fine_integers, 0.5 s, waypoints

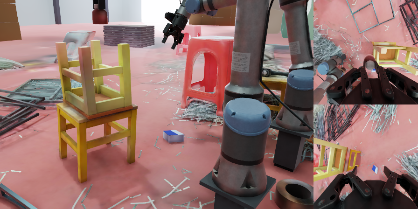R 670 -200 489, 21 43 -88, 3 -90 -43, 87. L 475 376 684, 0 1 -100, 99 -17 0, 32. Camera -249 900 664, 63 -70 -34, -74 -67 1
67008,-19950,48950,-26772,317,-2956,8733,47541,37608,68359,-23949,-20263,-68,3158

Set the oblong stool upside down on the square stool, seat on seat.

56338,-36774,44703,-31138,-3078,-119,8760,47530,37612,68383,-23948,-20266,-72,26
